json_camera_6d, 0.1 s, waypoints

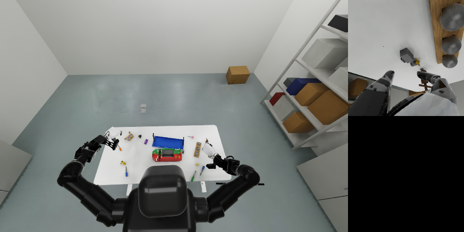R 294 304 1156, 24 21 95, -79 -52 32, 35, tips -1 121 194, 1 175 211, -15 121 160, -37 126 155, -59 132 151. L -451 176 1083, 6 47 88, 39 -82 42, 34, tips 5 102 200, 7 170 213, 18 115 159, 40 119 155, 62 123 151. Camera 1141, 2 -63 -77
{"right": {"position": [0.294, 0.304, 1.156], "rotation": [-0.561, 0.826, -0.046, -0.793, -0.521, 0.317], "gripper": 0.035, "thumb": [-0.001, 0.121, 0.194], "index": [0.001, 0.175, 0.211], "middle": [-0.015, 0.121, 0.160], "ring": [-0.037, 0.126, 0.155], "little": [-0.059, 0.132, 0.151]}, "left": {"position": [-0.451, 0.176, 1.083], "rotation": [-0.918, -0.317, 0.236, 0.391, -0.821, 0.416], "gripper": 0.034, "thumb": [0.005, 0.102, 0.200], "index": [0.007, 0.170, 0.213], "middle": [0.018, 0.115, 0.159], "ring": [0.040, 0.119, 0.155], "little": [0.062, 0.123, 0.151]}}

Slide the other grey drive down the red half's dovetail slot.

{"right": {"position": [0.298, 0.319, 1.189], "rotation": [-0.563, 0.825, -0.052, -0.794, -0.522, 0.312], "gripper": 0.041, "thumb": [-0.001, 0.122, 0.194], "index": [0.000, 0.174, 0.211], "middle": [-0.015, 0.121, 0.160], "ring": [-0.037, 0.126, 0.155], "little": [-0.059, 0.132, 0.151]}, "left": {"position": [-0.451, 0.176, 1.083], "rotation": [-0.919, -0.317, 0.235, 0.389, -0.822, 0.415], "gripper": 0.038, "thumb": [0.005, 0.103, 0.200], "index": [0.007, 0.169, 0.213], "middle": [0.018, 0.115, 0.159], "ring": [0.040, 0.119, 0.155], "little": [0.062, 0.123, 0.151]}}
